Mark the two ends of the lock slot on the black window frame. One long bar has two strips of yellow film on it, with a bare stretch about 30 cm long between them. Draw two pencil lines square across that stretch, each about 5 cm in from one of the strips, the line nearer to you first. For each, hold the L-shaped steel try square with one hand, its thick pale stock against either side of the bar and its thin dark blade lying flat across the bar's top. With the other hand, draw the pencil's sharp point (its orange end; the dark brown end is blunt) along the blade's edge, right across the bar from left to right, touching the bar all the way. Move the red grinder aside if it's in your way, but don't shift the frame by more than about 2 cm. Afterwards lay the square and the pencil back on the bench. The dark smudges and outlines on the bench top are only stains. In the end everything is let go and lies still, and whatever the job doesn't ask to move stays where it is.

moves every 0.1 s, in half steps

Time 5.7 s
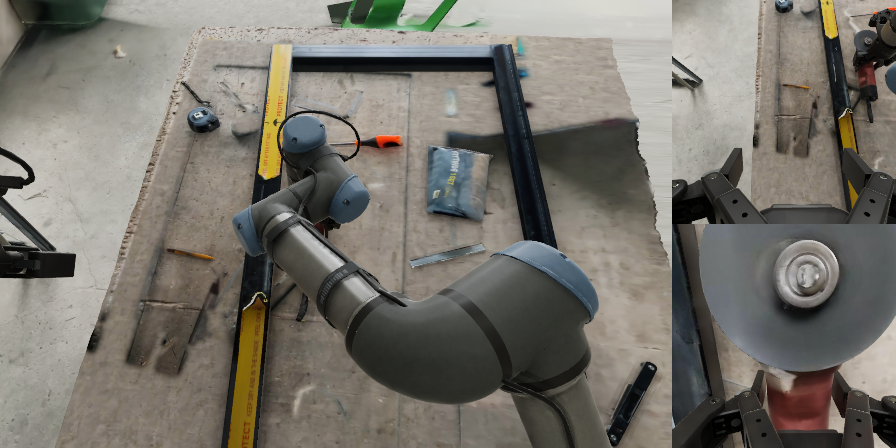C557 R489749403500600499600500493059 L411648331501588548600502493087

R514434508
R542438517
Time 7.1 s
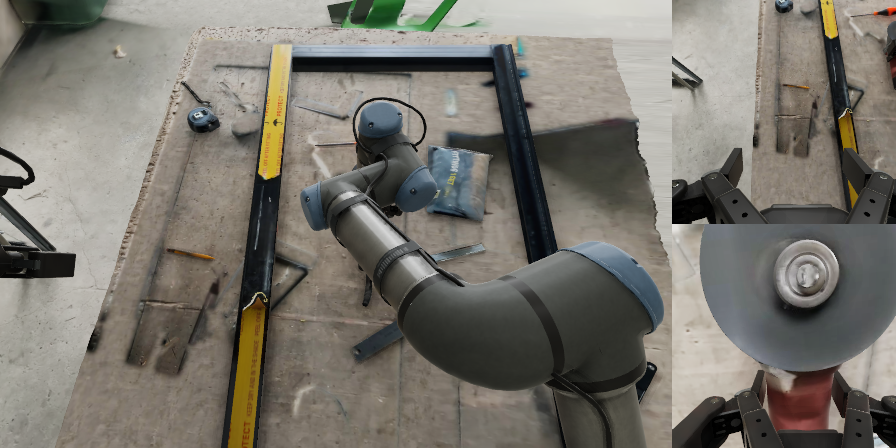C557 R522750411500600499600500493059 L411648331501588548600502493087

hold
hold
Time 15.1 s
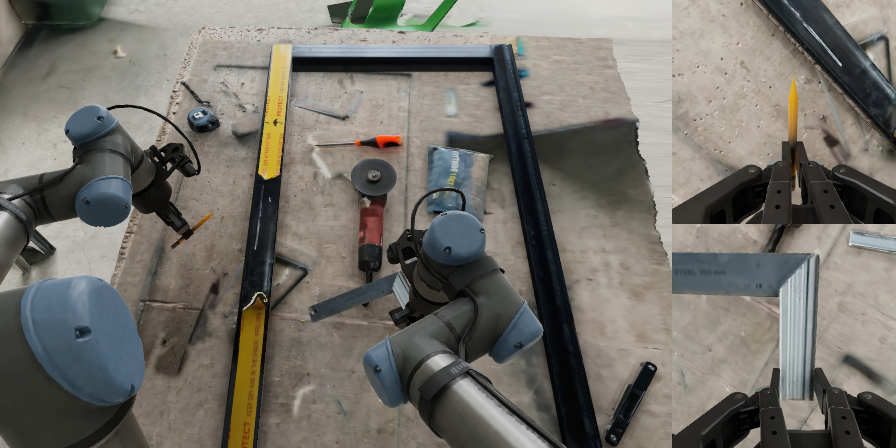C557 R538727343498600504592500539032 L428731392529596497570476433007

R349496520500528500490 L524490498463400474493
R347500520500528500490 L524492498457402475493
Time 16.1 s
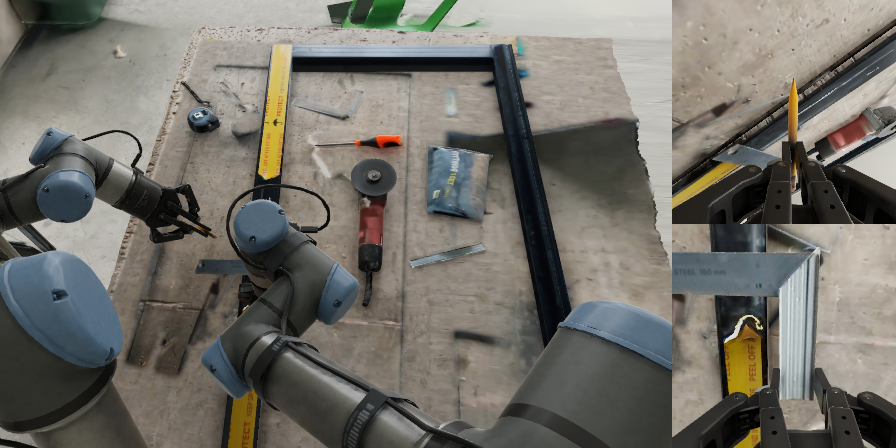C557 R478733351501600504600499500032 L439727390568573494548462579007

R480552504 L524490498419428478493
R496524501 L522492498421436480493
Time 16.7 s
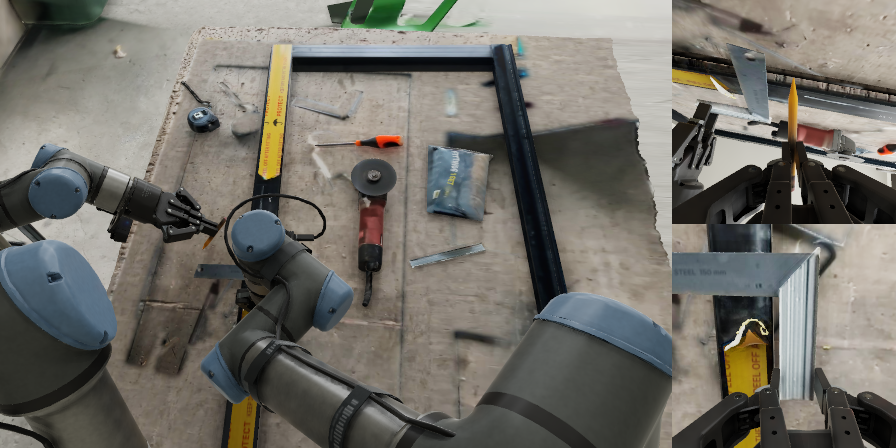C557 R476740351500600504600500499032 L444724390583555492497519598007

L502504500493496497493
L500504500
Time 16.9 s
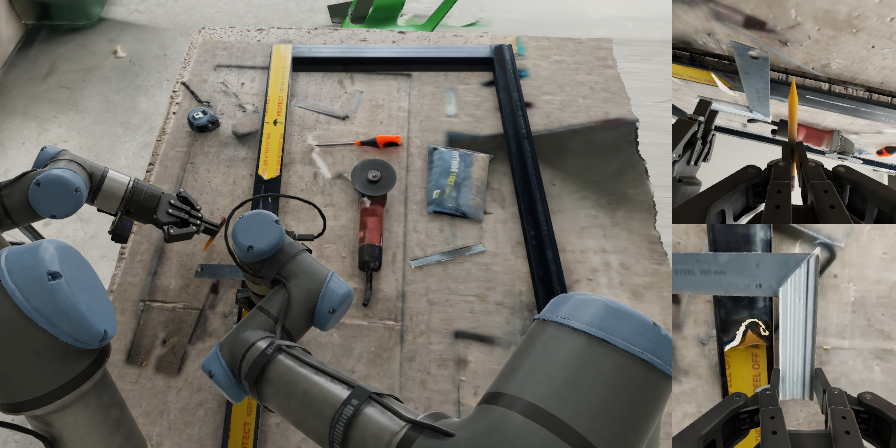C557 R476740351500600504600500499032 L444724389583555492496520598007

hold
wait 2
R499506492502502498490 L507506495
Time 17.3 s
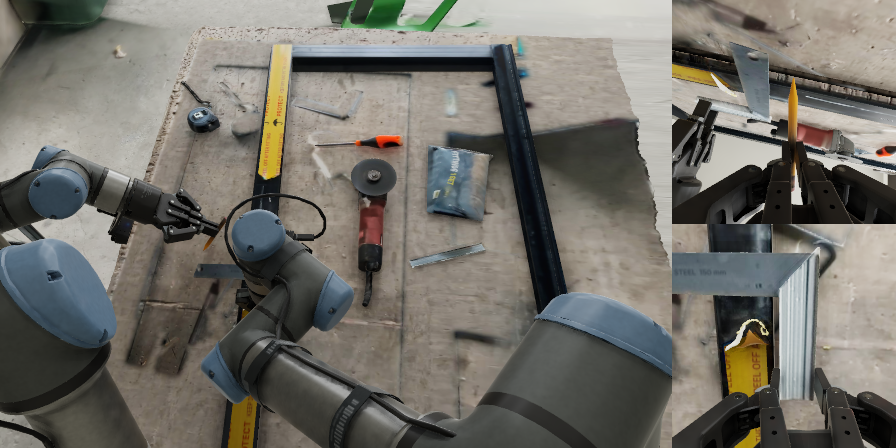C557 R476740351500600504600500499032 L444724389583555492496520598007

R499510482 L512510490
R496518478 L521514482
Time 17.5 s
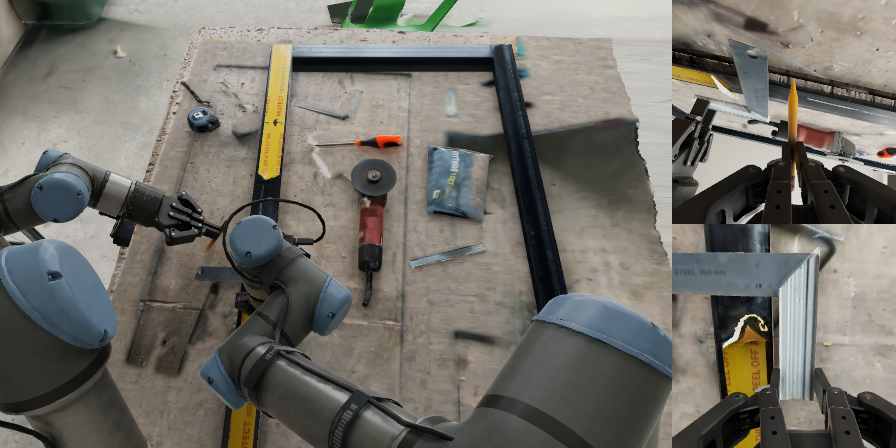C557 R476741350501600505600499498032 L445725389584554492496521598007

R494520481 L525512479
R494522487 L526514477
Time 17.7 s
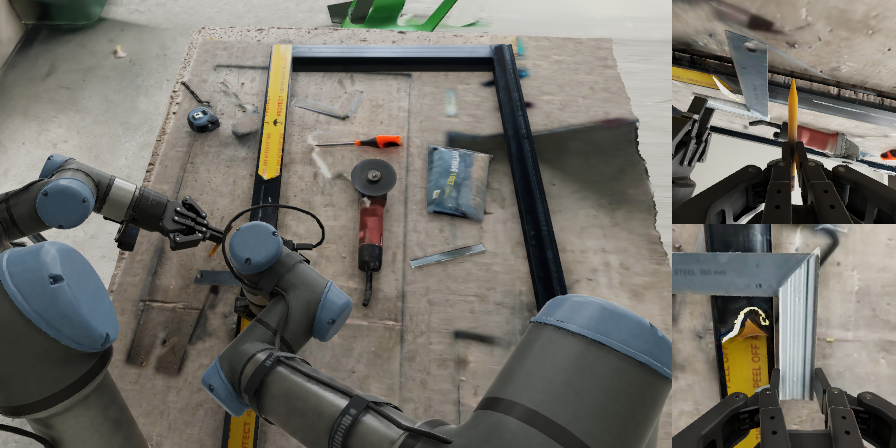C557 R475742348500600505600500498032 L448727386584554492496521598007

R498522488 L524514477
R499516494498500500490 L525514479
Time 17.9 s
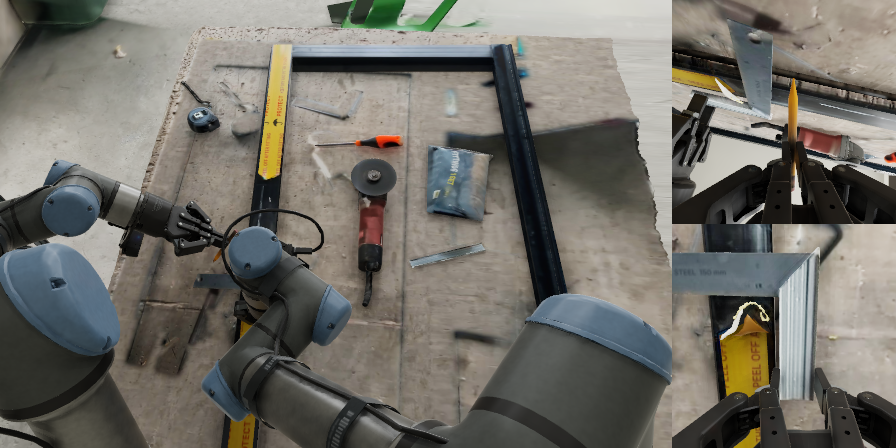C557 R475744347500600505600500498032 L449728385584554492496521598007

R499512496496500501490 L527512479
R496508499 L525512479
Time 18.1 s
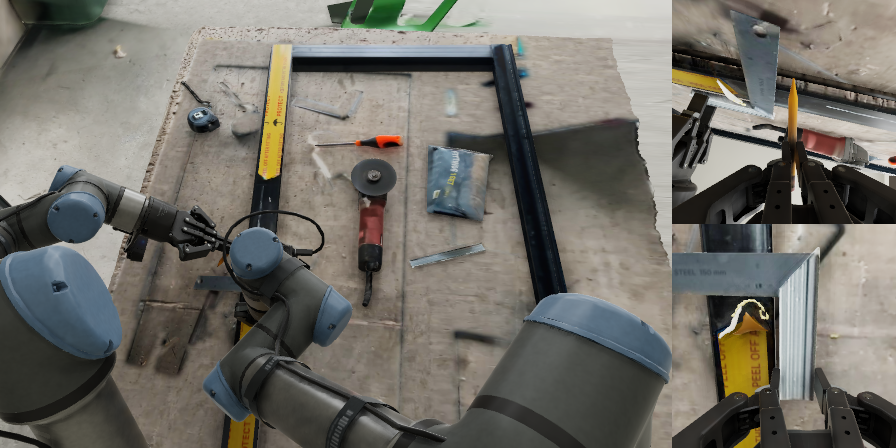C557 R475745347500600504600500498032 L452730383584554492496521598007

R494504501 L521510482
R492502501 L512506490
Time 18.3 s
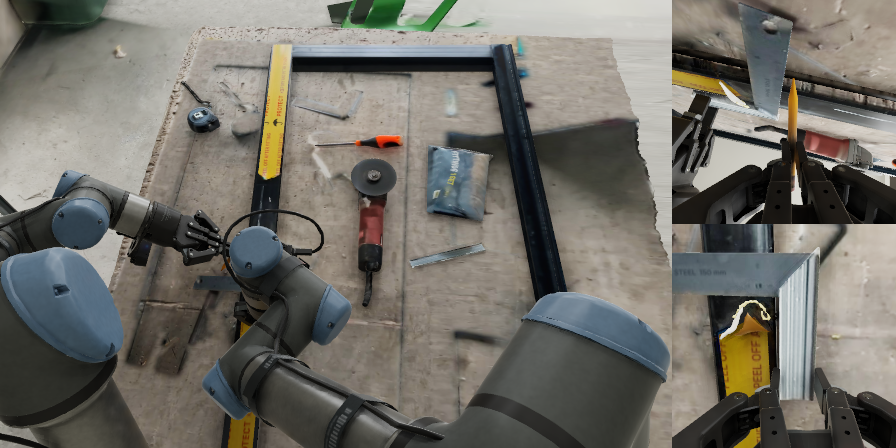C557 R474745347500600504600500498032 L453731381584554492496521598007

R492504499 L505500495
R494504499
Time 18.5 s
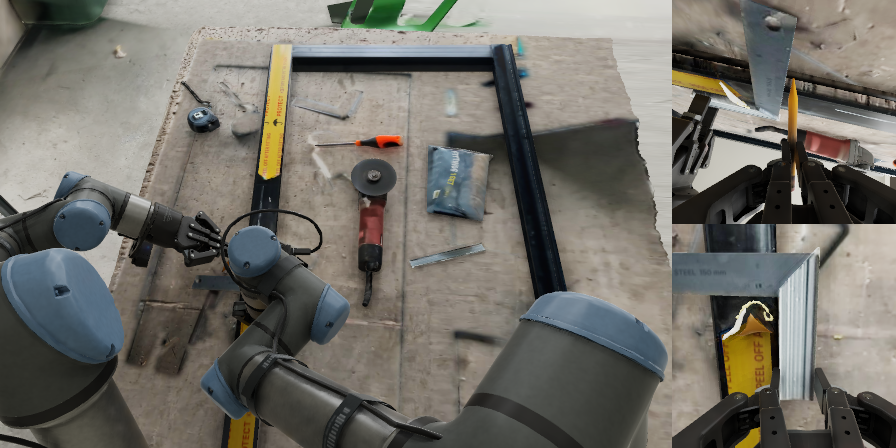C557 R474745347500600503600500498032 L454731381584554492496521598007

R496504499
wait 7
L510506500
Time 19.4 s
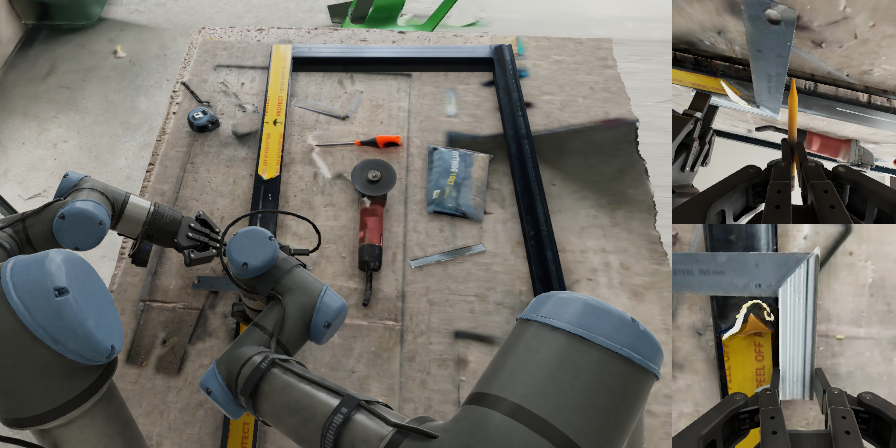C557 R473745347500600503600500498032 L454731381583554492496520598007

L520512498
L530516497
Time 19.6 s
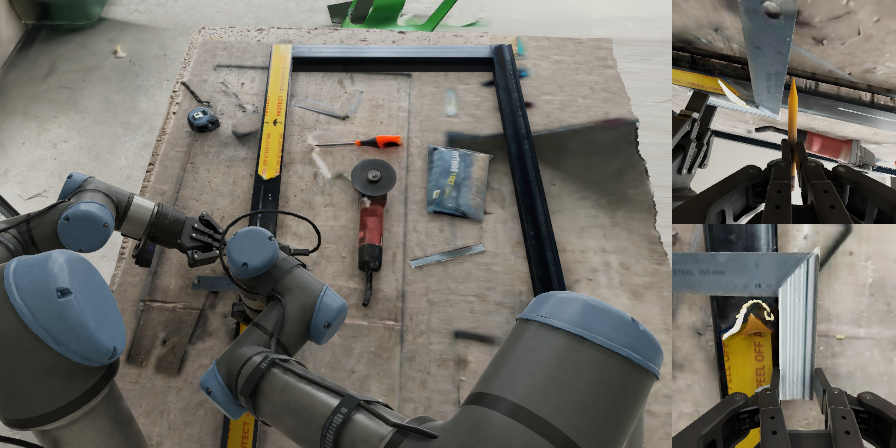C557 R473745347500600503600500498032 L455731381583555492496520598007

L531518494
L533514494
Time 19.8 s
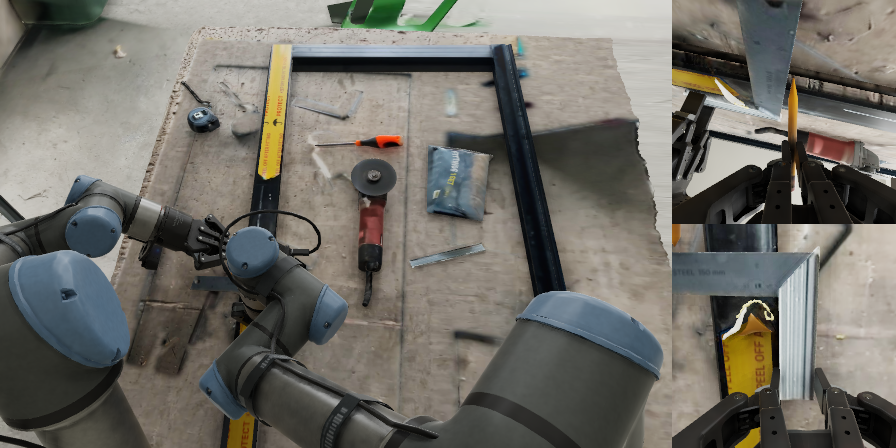C557 R473745347500600503600500498032 L458733380583555492496520598007

L533510494
L534506496
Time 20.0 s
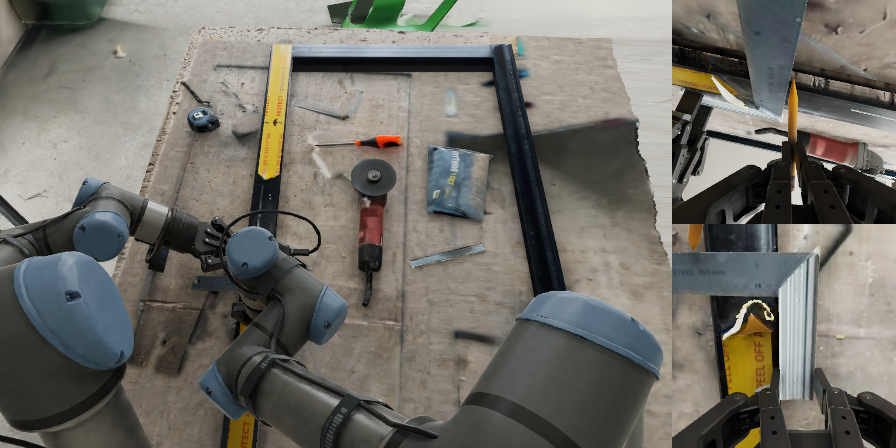C557 R473745347500600503600500498032 L462734379583555492496520598007

L534504498
L535502500
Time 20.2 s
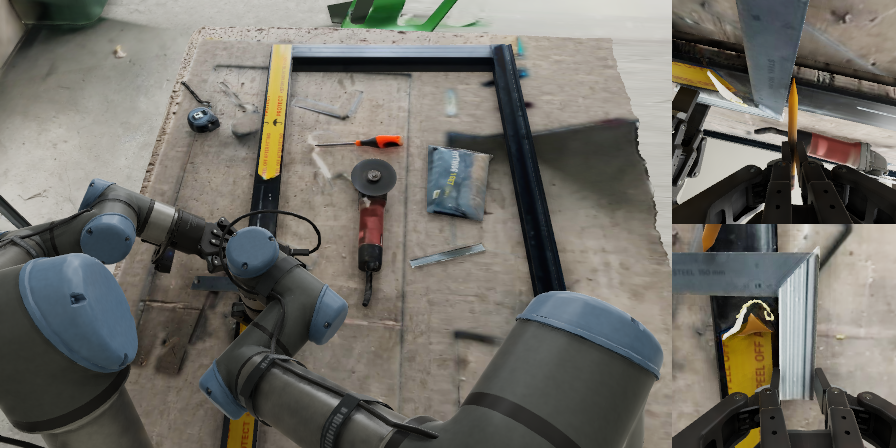C557 R473745347500600503600500498032 L465734379583555492496520598007

L536502499
L536502499
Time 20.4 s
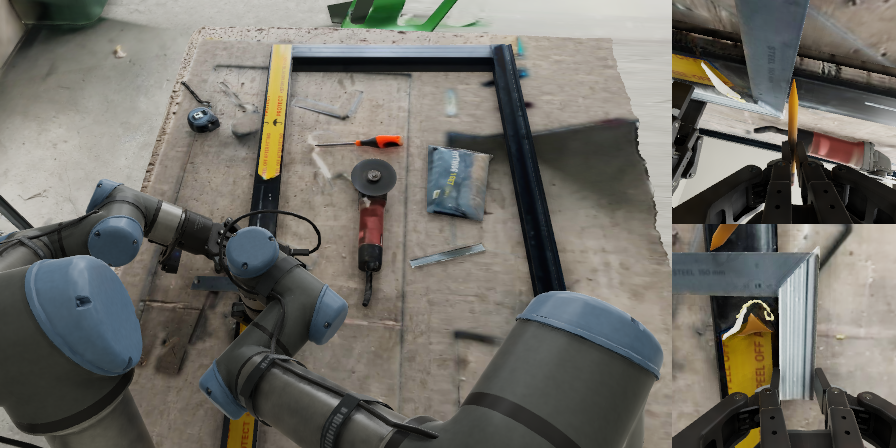C557 R473745347500600503600500498032 L467734379583555492496520598007

L535502500
L535502500
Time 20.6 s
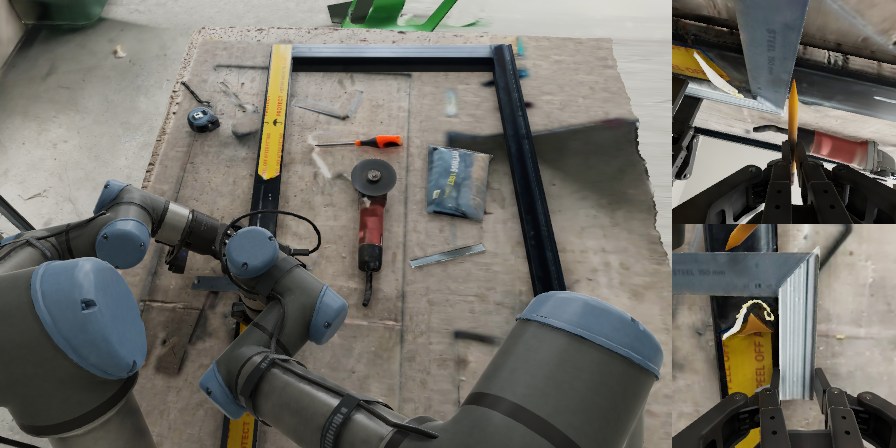C557 R473745347500600503600500498032 L471734379583555492496520598007

L535502500
L536504499
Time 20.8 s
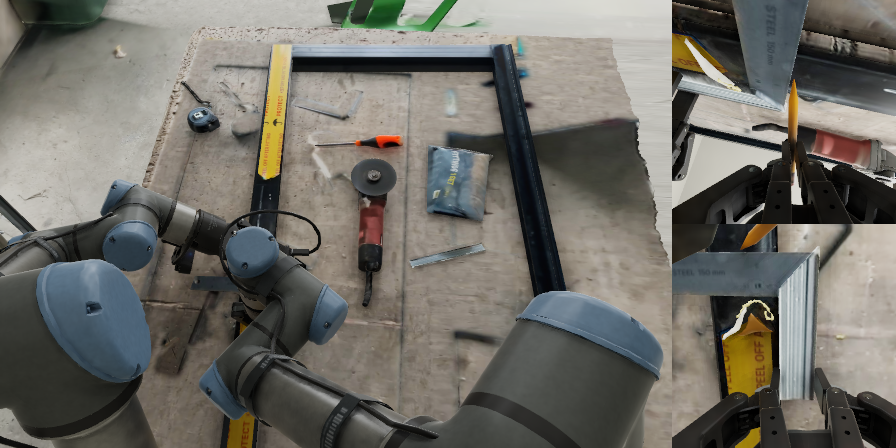C557 R473745347500600503600500498032 L474734379583555492496520598007

L535504500
L535504500
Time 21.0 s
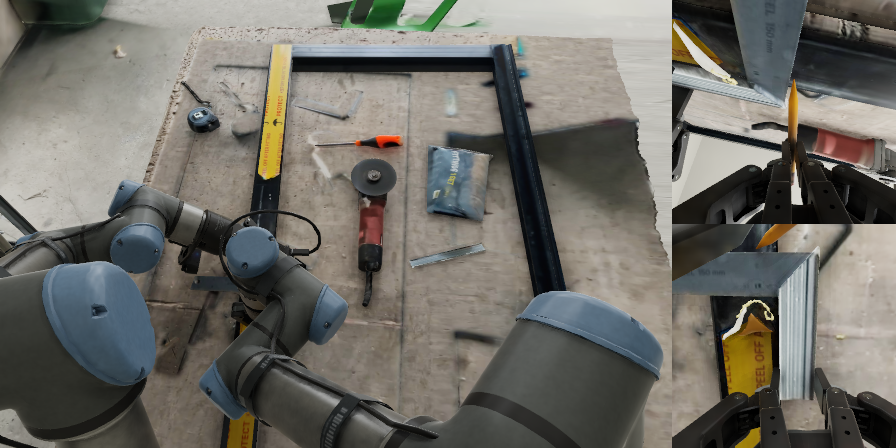C557 R473745347500600503600500498032 L478734379583555492496520598007

L535504500
L533506500
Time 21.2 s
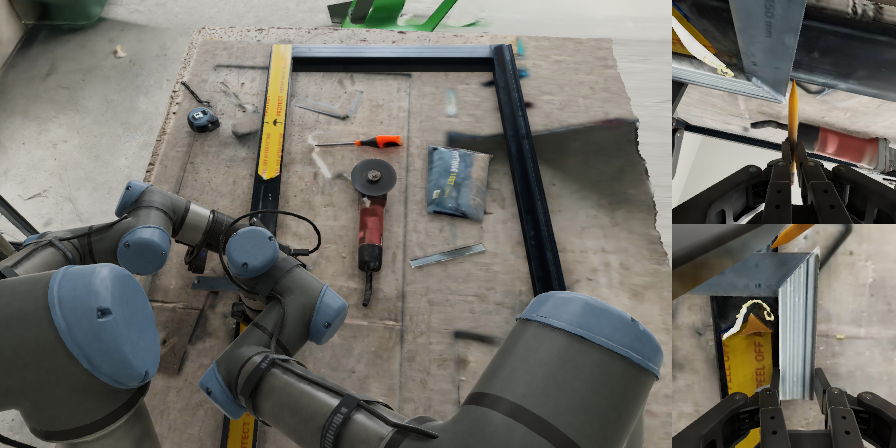C557 R473745347500600503600500498032 L481734379583555492496520598007

L530506498
L521498512
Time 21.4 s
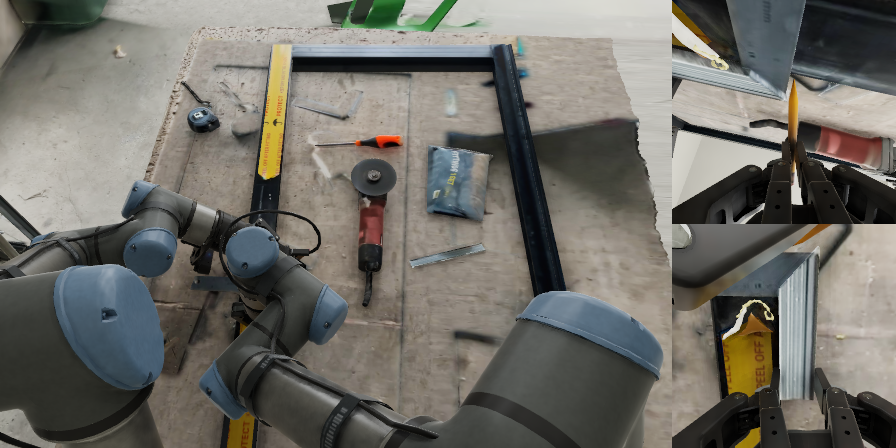C557 R473745347500600503600500498032 L483735379583555492496520598007

L513492524
L504488534
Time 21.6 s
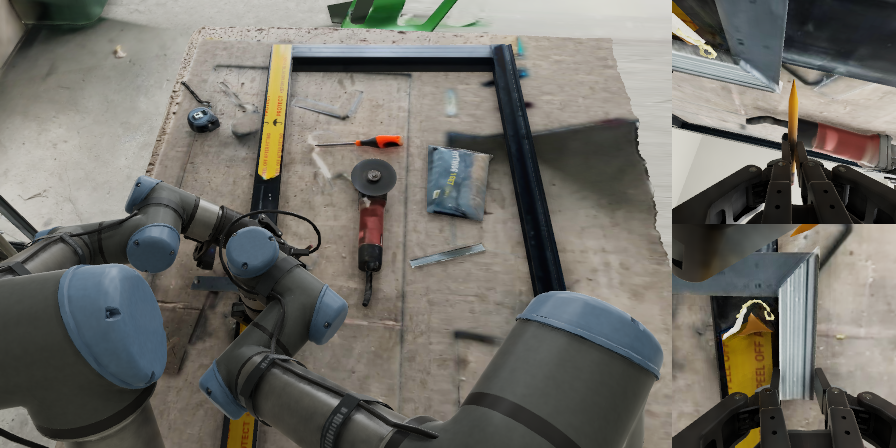C557 R473745347500600503600500498032 L484734382583555492496520598007

L502490530
L501494518
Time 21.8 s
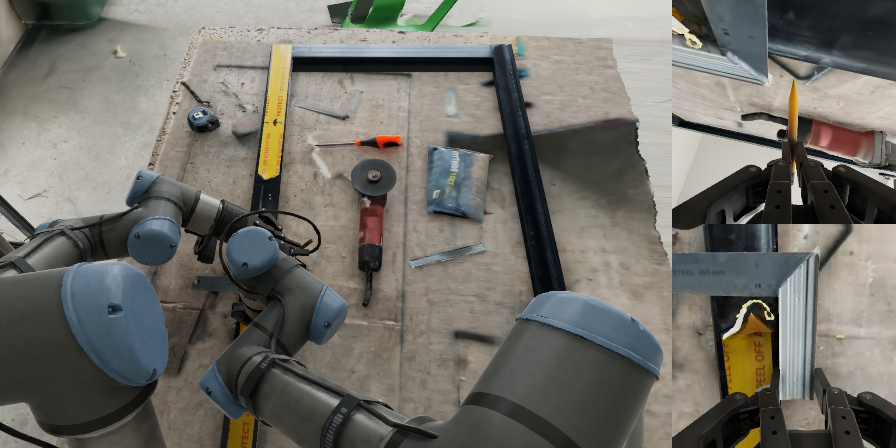C557 R473745347500600503600500498032 L484732384583555492496520598007

L499498508
hold
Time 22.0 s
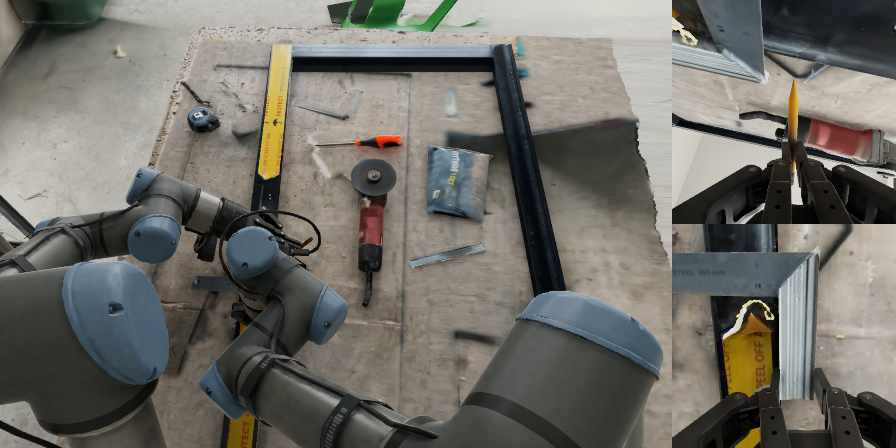C557 R473745347500600503600500498032 L484732384583555492496520598007

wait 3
R504492509 L493496516
R508486521 L487492529
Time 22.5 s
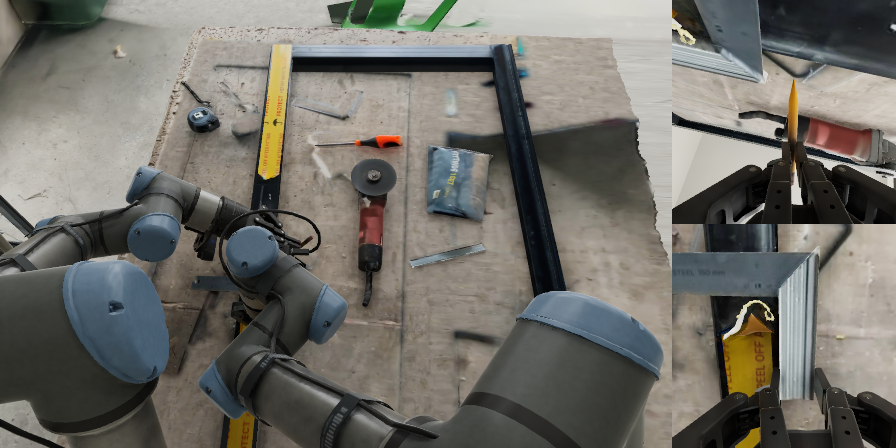C557 R473745347500600503600500498032 L484732385583555492496520598007

R511482557 L464482568
R511484583 L444478594498500498493
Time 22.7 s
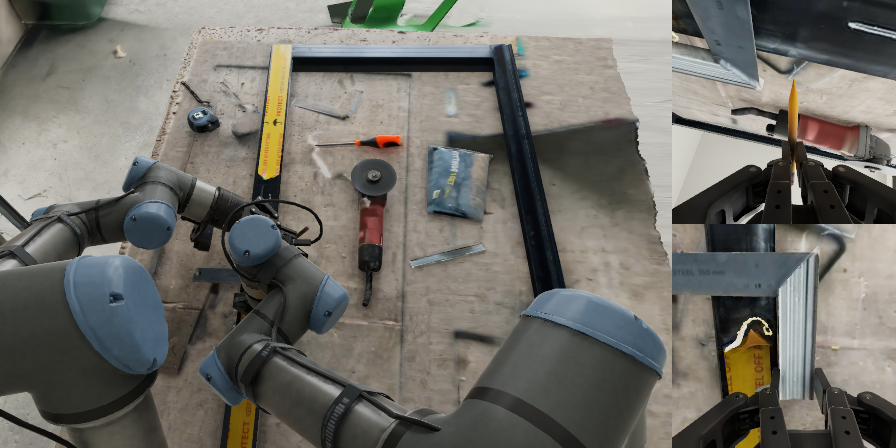C557 R474743353500600503600500498032 L480730392584554492496521598007

R507490617 L421482620499500494493
R506494631 L413492626498500490493
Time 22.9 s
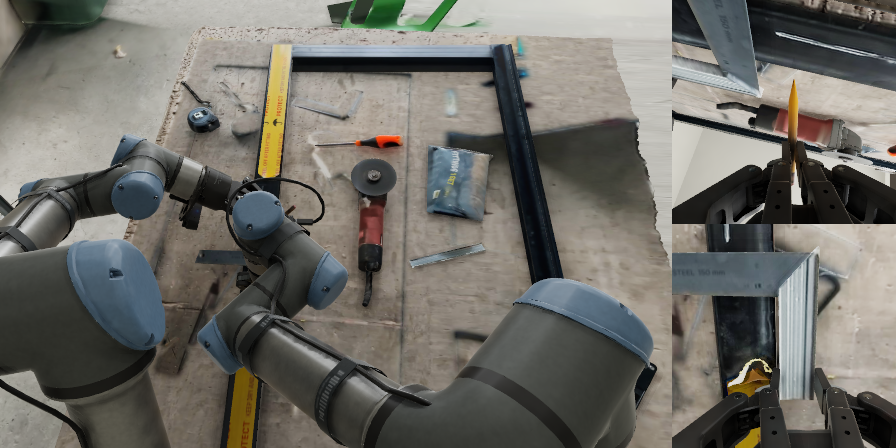C557 R474742364500600503600500498032 L473728403585553492497521598007

R504500644 L408498631500500488493
R506502641502500498490 L408498631500500490493
